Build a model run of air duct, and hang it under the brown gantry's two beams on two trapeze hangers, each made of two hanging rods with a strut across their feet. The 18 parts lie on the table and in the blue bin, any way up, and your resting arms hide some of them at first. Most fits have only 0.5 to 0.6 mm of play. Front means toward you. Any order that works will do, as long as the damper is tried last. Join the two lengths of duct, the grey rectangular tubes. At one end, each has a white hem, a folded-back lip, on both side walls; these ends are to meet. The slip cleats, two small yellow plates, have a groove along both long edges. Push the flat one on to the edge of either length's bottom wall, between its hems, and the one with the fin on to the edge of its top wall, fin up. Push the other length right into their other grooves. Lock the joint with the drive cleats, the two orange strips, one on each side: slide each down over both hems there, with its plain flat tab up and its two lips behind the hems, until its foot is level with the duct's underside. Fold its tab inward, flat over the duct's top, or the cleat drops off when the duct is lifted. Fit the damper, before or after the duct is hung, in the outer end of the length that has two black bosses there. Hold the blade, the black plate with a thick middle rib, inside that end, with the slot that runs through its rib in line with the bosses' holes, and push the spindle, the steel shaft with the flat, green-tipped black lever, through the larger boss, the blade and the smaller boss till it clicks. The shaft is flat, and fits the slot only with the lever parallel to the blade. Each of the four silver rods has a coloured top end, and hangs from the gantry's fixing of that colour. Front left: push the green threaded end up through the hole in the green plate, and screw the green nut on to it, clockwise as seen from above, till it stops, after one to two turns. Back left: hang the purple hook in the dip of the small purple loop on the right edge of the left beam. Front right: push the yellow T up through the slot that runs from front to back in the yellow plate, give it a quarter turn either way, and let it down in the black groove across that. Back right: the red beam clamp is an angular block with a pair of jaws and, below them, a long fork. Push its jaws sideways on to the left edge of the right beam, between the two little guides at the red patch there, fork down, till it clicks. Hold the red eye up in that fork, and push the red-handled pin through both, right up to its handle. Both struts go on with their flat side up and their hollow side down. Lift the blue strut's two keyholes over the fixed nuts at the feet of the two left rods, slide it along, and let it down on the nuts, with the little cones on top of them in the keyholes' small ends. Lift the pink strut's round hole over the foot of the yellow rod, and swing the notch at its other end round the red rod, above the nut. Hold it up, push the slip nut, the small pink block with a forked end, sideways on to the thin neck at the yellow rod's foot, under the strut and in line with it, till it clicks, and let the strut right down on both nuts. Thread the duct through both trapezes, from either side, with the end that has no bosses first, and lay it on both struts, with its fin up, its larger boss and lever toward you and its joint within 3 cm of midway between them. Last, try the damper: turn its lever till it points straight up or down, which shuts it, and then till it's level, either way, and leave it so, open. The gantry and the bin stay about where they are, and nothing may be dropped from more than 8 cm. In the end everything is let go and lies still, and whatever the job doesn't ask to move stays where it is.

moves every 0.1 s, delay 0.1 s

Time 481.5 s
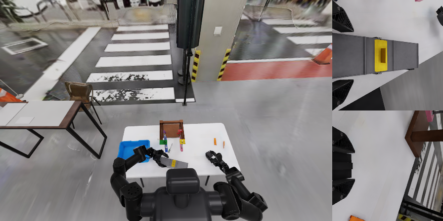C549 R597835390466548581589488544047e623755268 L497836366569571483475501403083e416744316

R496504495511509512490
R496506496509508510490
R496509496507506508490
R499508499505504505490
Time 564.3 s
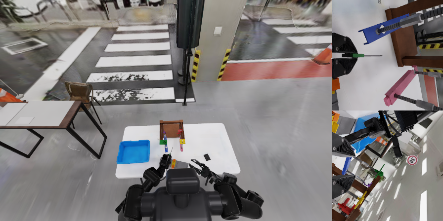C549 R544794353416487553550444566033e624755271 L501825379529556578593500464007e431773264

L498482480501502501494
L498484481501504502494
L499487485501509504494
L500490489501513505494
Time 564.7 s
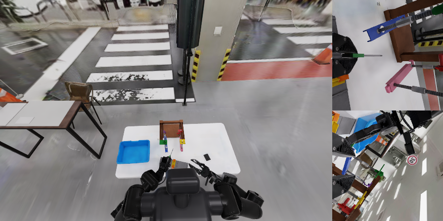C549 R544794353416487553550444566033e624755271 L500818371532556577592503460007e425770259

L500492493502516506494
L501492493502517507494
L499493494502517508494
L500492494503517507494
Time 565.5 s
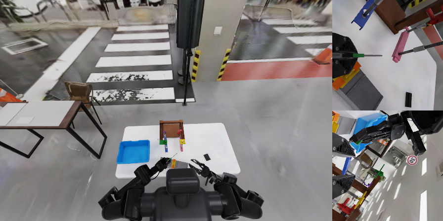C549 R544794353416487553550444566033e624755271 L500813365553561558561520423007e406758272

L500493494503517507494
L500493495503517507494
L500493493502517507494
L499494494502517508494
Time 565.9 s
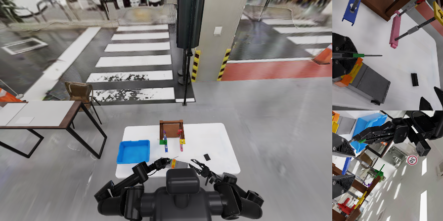C549 R544794353416487553550444566033e624755271 L501810362560565546538528412007e400751279

R496502500499500499484 L499493495503517507494
R493503500497500497484 L500493495503517507494
R486505498493500494488 L497496495502516508494
R480507496490500491500 L498495495502516507494
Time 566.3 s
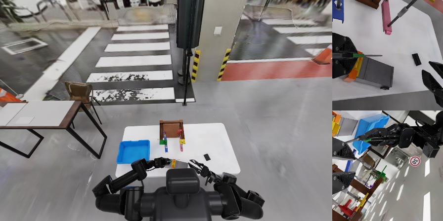C549 R541796354416494554548444568018e626752270 L501807359563571531508534406007e397745285

R474507494488499490500 L498495496502517507494
R472508494487499490500 L497495496502517508494
R471507494487500490500 L497495497502515507494
R471507493487500490500 L498495496502514506494
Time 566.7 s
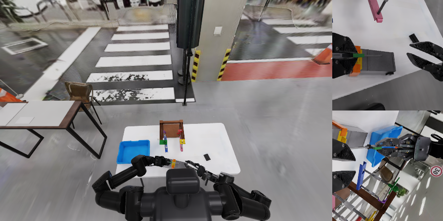C549 R531801354418518554540451577018e631746268 L501805356562577517481535408007e396742290

R472505494488500490500 L498497498502510505494
R476504495490500491500 L499498500501506503494
R481501497493499494500 L500499499500504501494
R485501498494499496500
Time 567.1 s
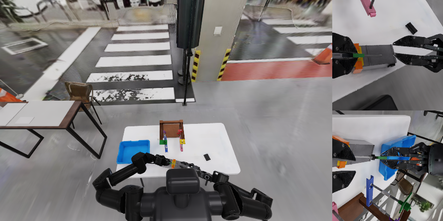C549 R523805352421536550534458584018e632745269 L500804355560579511470536412007e397740293

R487502499495500496500
R488501499496500497500 L499501501
R490500499497500497500 L499501501
R492501499497500497500
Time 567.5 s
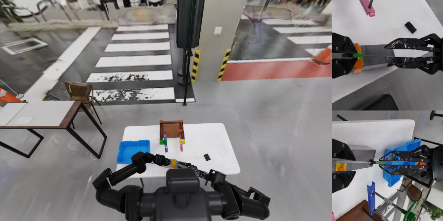C549 R519806352424543548532461586018e630747270 L500804355560579511469536412007e397740293

R491500499497500497500
R492501499497500497500
R493499499498500498500
R496499499
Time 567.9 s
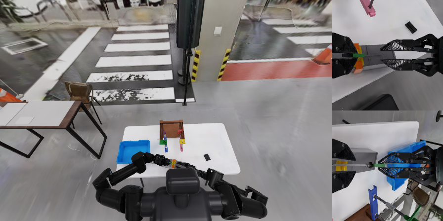C549 R516807351426549546531464588018e629749272 L500804355560579511469536412007e397740293

R498499499
hold
hold
R497502501
R495503503
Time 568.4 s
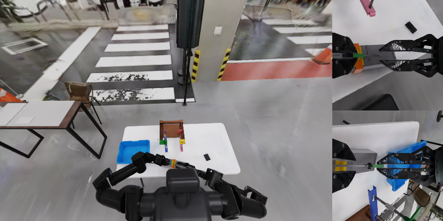C549 R515807351426549546531464588018e628750272 L500804355560579511469536412007e397740293

R492507506
R491509507
R494507505
R496506504
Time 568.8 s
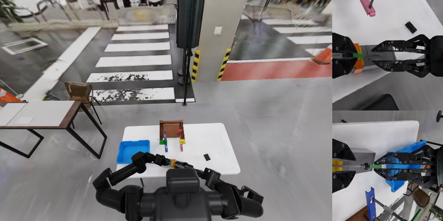C549 R512809353426549546530464588018e624754273 L500804355560579511469536412007e397740293

R495506504
R495506504
R496505504499500500500
R498504503
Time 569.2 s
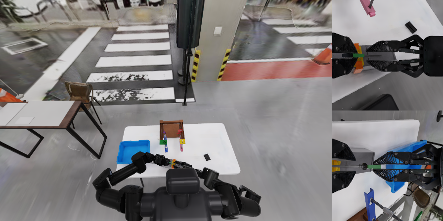C549 R510810354426549546530464588018e622756274 L500804355560579511469536412007e397740293

R497504503
R496505503
R497504502
R500502501500500500482
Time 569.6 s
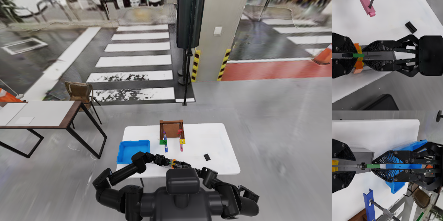C549 R508812355426549545530464588018e621757275 L500804355560579511469536412007e397740293

R501502501500500500482
R501501501500500500489
hold
hold
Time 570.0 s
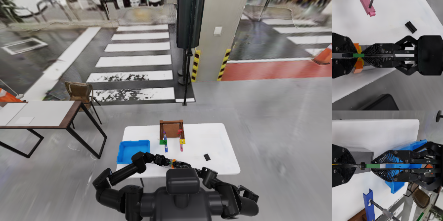C549 R508812356425549545530464588004e621758275 L500804355560579511469535412007e397740293

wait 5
L500500500500500500514
L500500500500500500512
L500500500500500500510
R499498500
R499498500
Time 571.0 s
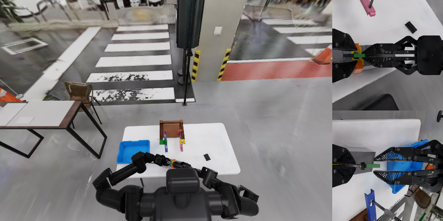C549 R509813356426549545530464588004e621758275 L500804355560579511469536412017e396740293

R499498500
R499498500
R499499500 L497496499
L494492499
L489486498
L486482497
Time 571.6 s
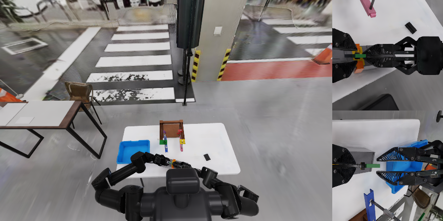C549 R508812356426549545530464588004e621758275 L498801355560579511469535412018e395738292

L487484498
L491488498
L495494498
L498498499
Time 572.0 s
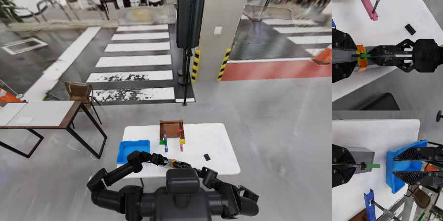C549 R508812356426549545530464588004e621758275 L494796354560579512469536412018e392734291

hold
hold
R502500501497499499496
R505501502495498498496
R511499506493495497496
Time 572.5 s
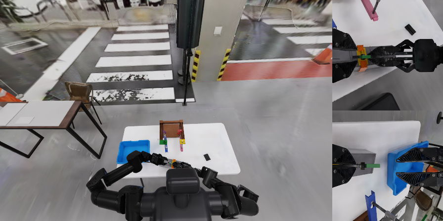C549 R509813355426552542529468590004e621757277 L494796354560579511469536412018e392733290

R515500508489493496496
R520500513488493495496 L503501500503500499534
R521499514487492495496 L505502501505500498534
R522500513486492495496 L510506502509501497526
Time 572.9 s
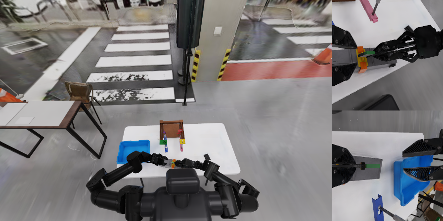C549 R514813357425561525517482597004e622755283 L495796355561578514470539413034e392734290

R522500515487492495496 L513509504513501495509
R521501514486492495496 L516511501514502494500
R520501513486492495496 L515513502515502494500
R520501513486492495496 L516513503515501494500
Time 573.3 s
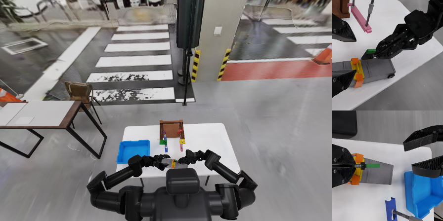C549 R522814360428569501504502600004e621752295 L501798357566569528472558423051e392736287

R521501512486492495496 L517514502515501494500
R519501512486493495496 L517514502515502494500
R518502512487493495496 L516514502515502494500
R513501509491495496496 L515513504515501494500
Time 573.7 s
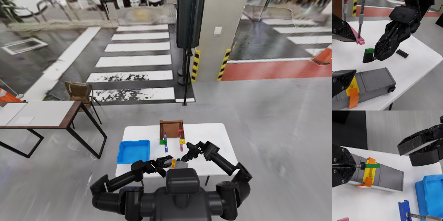C549 R531815364435572475491525596004e616750308 L508802360574552543477579443051e395741285

R508501507495497498496 L514513502512501495500
R504500503497498499496 L510511501509501496500
R503501501 L508508502507501497500
L507508502506501498500
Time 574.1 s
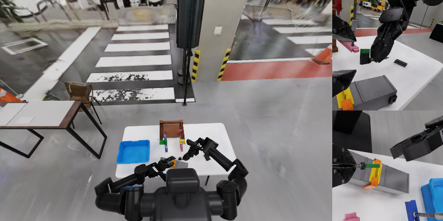C549 R533815366437572470489530595004e612749313 L513805361577540549481588457051e398747284

L507506501506501498500
L506506501506500498500
L504505501504500498500
L504506500504500498500
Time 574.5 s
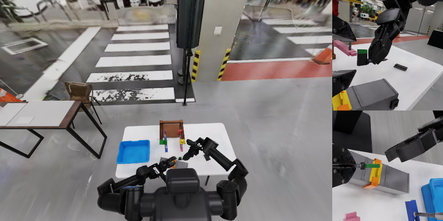C549 R533815366437572470489530595004e612749313 L515806362579534551484592464051e400749284

L505505502505501498500
L504505500
L501503501
hold
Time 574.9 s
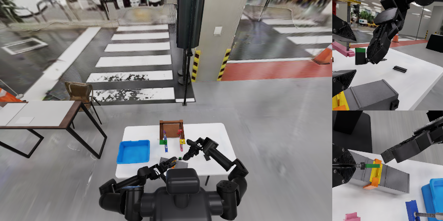C549 R533815366437572470489530595004e612748313 L517807362580530552486594468051e402751284

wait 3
L503502501
L505503503501499500500
L509504505
L511505506
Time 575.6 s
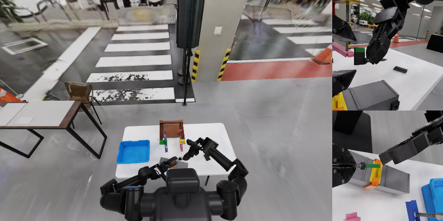C549 R533815366437572470489530595004e612748313 L519808363580529553486594469051e404753285

L508504505
L505504505
L505504505
L506503504
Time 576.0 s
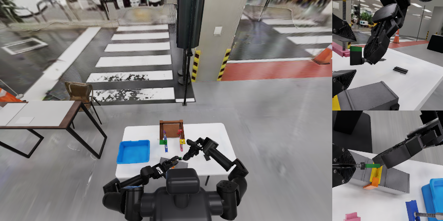C549 R533815366437572470489530595004e612748313 L522809365579529553486594469051e406755286

L506503504
L503502503
L503502503
L504502503
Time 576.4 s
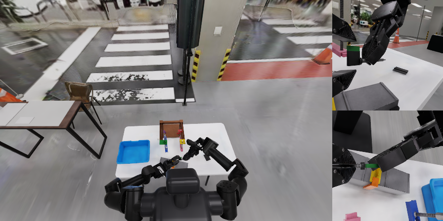C549 R533815366437572470489530595004e612748313 L524810367579529553486594469051e408757287

L504502502
L502501501500499500460
L500501501500499500460
L501500499500500500460
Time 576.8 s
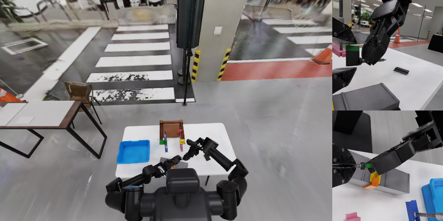C549 R533815366437572470489530595004e612748313 L525811368579529554486594469040e409757288

L501500499500500500463
L501500499500500500463
L501500499500500500463
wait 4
R499499500500500500514
R499499500500500500512
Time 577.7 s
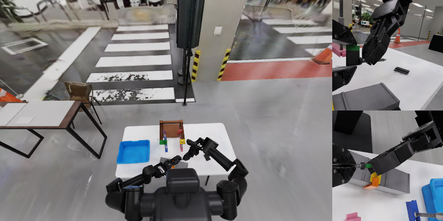C549 R533815366437572470489530595005e613748313 L525811368579530554486594469037e409758288

R499499500500500500510
hold
hold
hold
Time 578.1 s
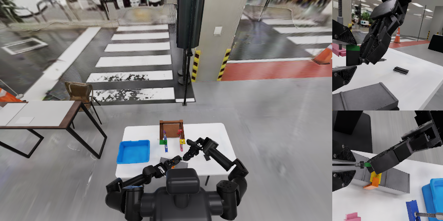C549 R533815366437572470489531595015e613748313 L525811367579530554486594469037e409758288

hold
R502497501
R505494503
R512489506
R517485507
R526486510503499496540
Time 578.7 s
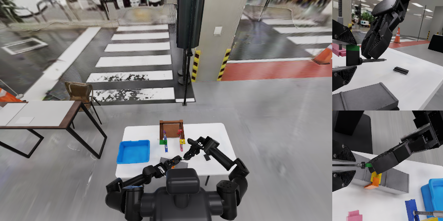C549 R537811367437572469489531594015e615746313 L525811367579530554486594469038e409758288

R532488511505497494540
R535495510506496492540
R537503508507496490540
R532505506506496491530
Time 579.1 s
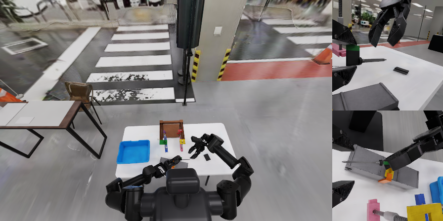C549 R550809372447581473488524596065e619741313 L525811367579529554486594469038e409758288

R532506506505496491518
R534509507506495490506
R535510507506496490500
R534512506505496491500
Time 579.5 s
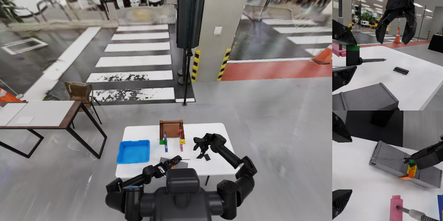C549 R563812375460589478484517597083e622738312 L525811367579529554486594469038e409758288

R535515507506496490500
R534516507506497490500
R533516506505496491500
R534518506505496491500
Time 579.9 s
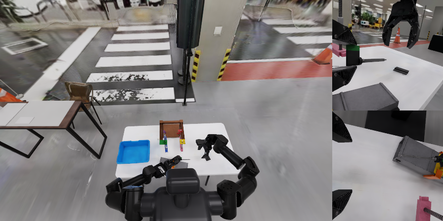C549 R576818378473595484480510597083e624736311 L525811367579529554486594469038e409758288

R533518506505497491500
R531519505505497491500
R532522505505497491500
R531522503505497492500
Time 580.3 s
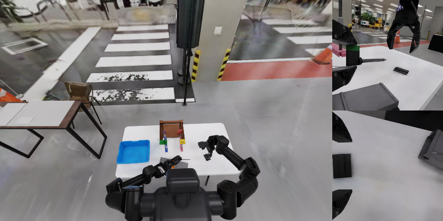C549 R586824382484598491476505597083e625736310 L525811367579529554486594469038e409758288

R519514500502498495500
R515512500501498496500
R516513502502498496500
R517513502502499496500
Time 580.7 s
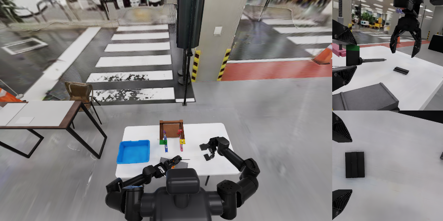C549 R594830383491600495473502596083e625736309 L525811367579529554486594469038e409758288

R515512500502499496500
R512510500501499497500
R509507498500499498500
R508506500501499498500
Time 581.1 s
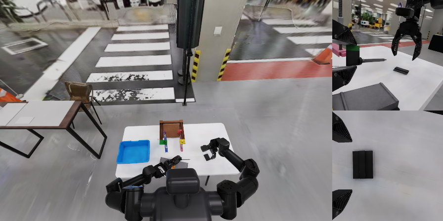C549 R599833384496600498472501596083e625737309 L525811367579529554486594469038e409758288

R507506500
R508507499500500498500
R508507499501500497500
R506507499
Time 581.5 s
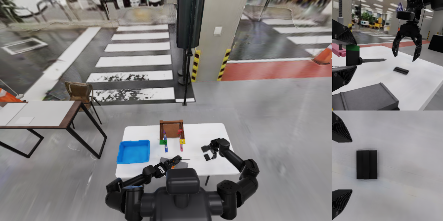C549 R601835385498600500471499596083e625737309 L525811367579529554486594469038e409758288

R504505498
R503502499
R501501499
R501501499
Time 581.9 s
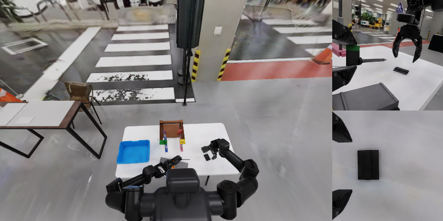C549 R602837385499600501471499596083e625738309 L525811367579529554486594469038e409758288

R502501499
R502501499
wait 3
R500503499
R500506499
R500510499
R500513500500499500500
R500515500
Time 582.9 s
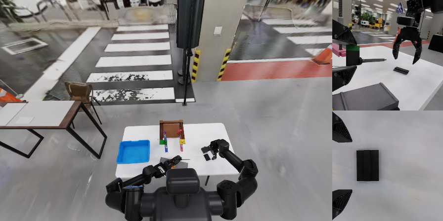C549 R603839384499600500470499596083e624738309 L525811367579529554486594469038e409758288

R500513499
R500509499
R500507500
R500507501
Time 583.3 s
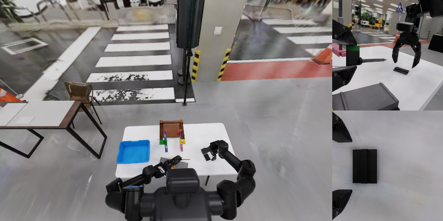C549 R603844384499600500470500595083e622740310 L525811367579529554486594469038e409758288

R500508500
R500507500
R499507500500500500493
R500507500500500500493
